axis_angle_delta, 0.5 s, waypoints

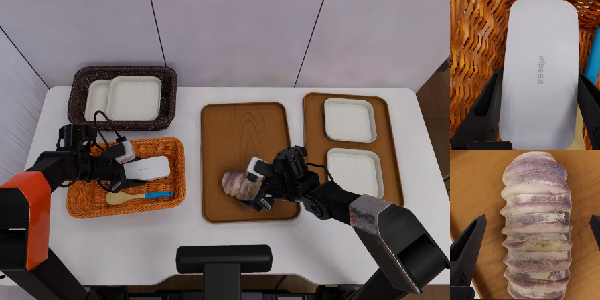R 291 -73 47, 30 63 -71, 90 -44 -1, 93. L 328 215 60, 23 -68 -69, -95 -32 1, 61. Camera -1 3 860, 44 -1 -90, -1 -100 1

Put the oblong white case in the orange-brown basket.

right position: -0.1 -0.1 -2.2; rotation: -0.06 0.56 -0.83 1.4; gripper: 5.2
left position: -0.1 0.0 -2.0; rotation: 0.03 1.00 0.08 0.2; gripper: 7.6
